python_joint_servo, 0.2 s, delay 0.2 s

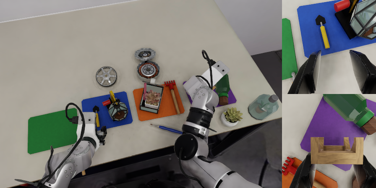R joints -66 11 -59 16 4 55 -60, 385 -236 72, 33 -48 -81, -89 -46 -9, 54. L joints -21 55 -16 -19 -85 53 32, 321 156 61, 67 -20 -72, -22 -97 6, 43. Camera 68 60 712, 47 -10 -88, -20 -98 0
right.servo_j([-1.152, 0.194, -1.038, 0.284, 0.078, 0.967, -1.054])
right.gripper.move(0.054)
left.servo_j([-0.368, 0.952, -0.284, -0.326, -1.487, 0.920, 0.566])
left.gripper.move(0.043)

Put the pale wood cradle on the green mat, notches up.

right.servo_j([-0.935, 0.136, -0.816, -0.075, 0.163, 1.357, -0.709])
right.gripper.move(0.012)
left.servo_j([-0.432, 1.109, -0.268, -0.372, -1.529, 1.057, 0.179])
left.gripper.move(0.064)
